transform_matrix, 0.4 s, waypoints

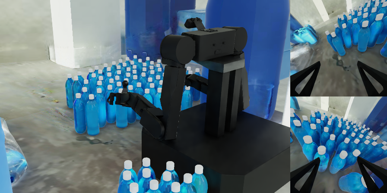R 446 -231 310, 95 -1 -32, 9 -96 28, 99. L 448 226 291, 92 -1 -38, -15 -94 -32, 99. Camera -976 1230 954, 71 -61 -34, -65 -76 0
right matrix: 0.310 0.086 0.947 0.446 0.294 -0.956 -0.010 -0.231 0.904 0.281 -0.321 0.310; gripper: 0.099
left matrix: 0.352 -0.146 0.924 0.448 -0.354 -0.935 -0.013 0.226 0.866 -0.323 -0.381 0.291; gripper: 0.099

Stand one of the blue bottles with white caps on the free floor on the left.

left matrix: 0.379 -0.177 0.908 0.494 -0.277 -0.958 -0.072 0.212 0.883 -0.224 -0.412 0.285
